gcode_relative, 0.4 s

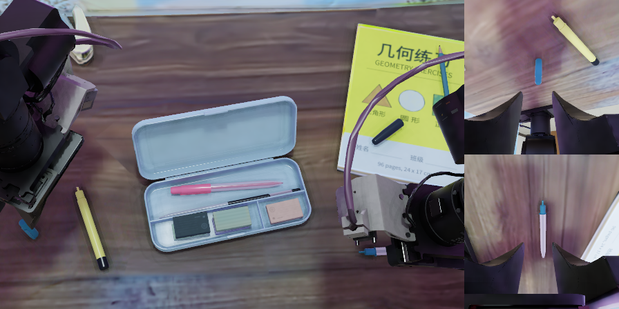R 166 -246 62, 0 33 -94, 100 0 0, 39. L 213 207 80, -2 1 -100, -44 -90 0, 40. Camera 1 11 699, 41 -7 -91, -4 -100 6

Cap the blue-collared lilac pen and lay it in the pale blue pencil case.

T1 G91 G1 X7.5 Y0.0 Z-23.4 A0.6 B-0.1 C0.5 S39.8
T2 G91 G1 X-5.1 Y1.3 Z-23.4 A0.1 B0.1 C0.0 S40.3
